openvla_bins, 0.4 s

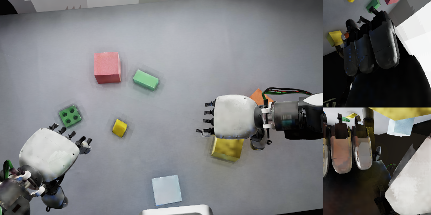R 159 68 937, -12 70 70, 97 23 -6, 92, tips 34 134 70, 39 14 79, 26 76 4, 40 74 -8, 53 73 -26. L -186 136 844, 60 43 68, 36 -90 25, 94, tips 30 -135 73, 31 -15 78, 20 -73 12, 33 -72 -2, 47 -71 -15. Camera 974, 0 -26 -96

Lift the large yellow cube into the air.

128 129 131 129 128 128 99 131 113 129 131 142 127 128 128 128 128 128 128 128 128 128 128 128 128 128 128 128 255 128 128 128 128 128 128 128 128 128 128 128 128 128 128 128
